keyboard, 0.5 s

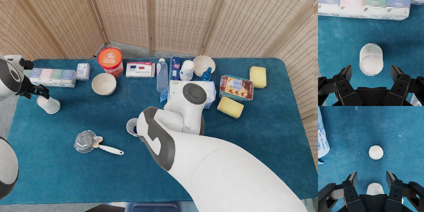R 25 765 214, -22 98 1, -3 1 -100, 55. L -521 737 329, 0 100 0, 100 0 -1, 72. Camera 858, 0 93 36, 100 -1 0

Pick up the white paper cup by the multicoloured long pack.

R> d1 f23 l5 L> x1
